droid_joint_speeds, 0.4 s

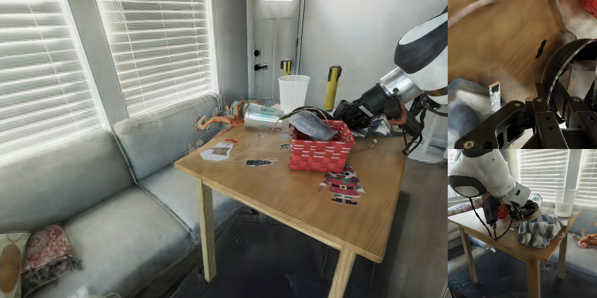R joints 37 -35 -49 -166 39 179 -20, 460 -50 27, 64 30 -71, 32 74 59, 17. Camera 151 593 330, 71 -52 -48, -62 -78 -7

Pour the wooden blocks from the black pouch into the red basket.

[0.00, 0.00, 0.00, 0.00, 0.00, 0.00, -0.01, 1.00]
